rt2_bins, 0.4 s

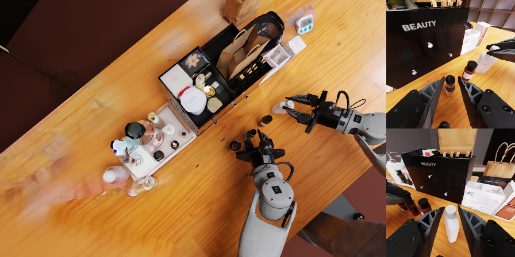R 436 -150 108, 83 38 -41, 41 -91 0, 35. L 432 0 94, 64 -46 -61, -57 -82 1, 35. Camera 476 222 918, 11 -9 -99, -63 -78 0

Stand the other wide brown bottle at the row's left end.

0 124 127 136 128 129 127 139 125 130 135 128 128 129 139
